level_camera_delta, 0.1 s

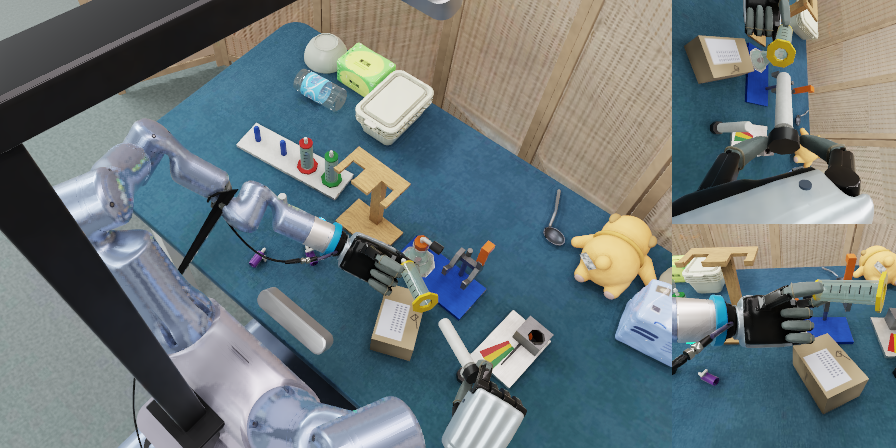R 212 939 289, 15 51 85, 39 -82 42, 31, tips 3 72 131, 5 126 139, -7 87 84, -25 86 81, -44 91 80. L 129 1006 496, 58 -54 -61, 73 68 10, 30, tips -1 68 136, 1 121 144, 11 83 87, 29 84 82, 48 90 80. Camera 1196, 0 86 51, 100 0 0

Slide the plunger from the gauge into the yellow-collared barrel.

R500500500500500500469t500500500r500500500l500500500 L509497489496501500470t500500500i500500500l500500500
